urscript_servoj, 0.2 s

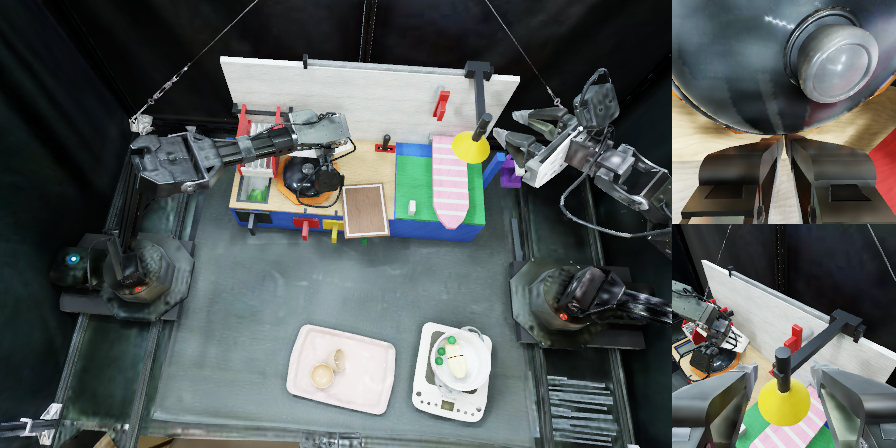R joints -35 -49 32 -17 36 20, 198 -236 416, 68 67 -31, 70 -72 -2, 40. L joints 30 30 -14 27 86 96, 318 127 123, 31 38 -87, -36 90 26, 0. Camera -230 26 990, 38 1 -93, 6 -100 1
servoj([-0.6044, -0.8582, 0.5633, -0.3022, 0.6268, 0.3444]) # right
rq_move(87) # right
servoj([0.5220, 0.5272, -0.2474, 0.4743, 1.4952, 1.6818]) # left
rq_move(255) # left

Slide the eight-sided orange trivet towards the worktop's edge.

servoj([-0.5961, -0.8394, 0.5795, -0.3338, 0.6281, 0.3682]) # right
rq_move(88) # right
servoj([0.4671, 0.4898, -0.1801, 0.4512, 1.4888, 1.6417]) # left
rq_move(253) # left
